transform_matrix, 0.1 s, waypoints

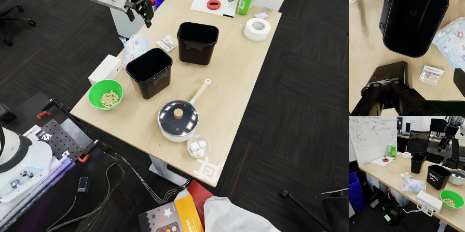R 588 -52 341, 21 -3 -98, -14 99 -6, 69. Camera 210 -522 781, 34 29 -89, 64 -77 -1
matrix: -0.969 -0.137 0.206 0.588 -0.145 0.989 -0.028 -0.052 -0.200 -0.057 -0.978 0.341; gripper: 0.069

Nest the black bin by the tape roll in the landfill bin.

matrix: -0.973 -0.114 0.202 0.621 -0.122 0.992 -0.027 -0.050 -0.197 -0.051 -0.979 0.325; gripper: 0.062
